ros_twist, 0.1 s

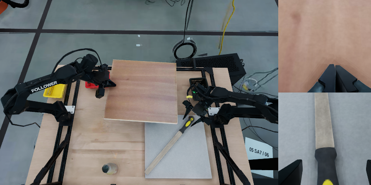R -30 -262 90, -60 57 -55, 72 69 -7, 52. L 129 156 218, 1 -76 -65, -100 -1 0, 0. Camera -274 12 1025, 41 1 -91, 2 -100 0

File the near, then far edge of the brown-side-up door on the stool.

right_twist: {linear: {x: -0.012, y: -0.003, z: -0.018}, angular: {x: 0.00, y: -0.07, z: 0.12}}
right_gripper: {position: 0.052}
left_twist: {linear: {x: 0.002, y: 0.000, z: -0.004}, angular: {x: 0.00, y: 0.00, z: 0.00}}
left_gripper: {position: 0.000}
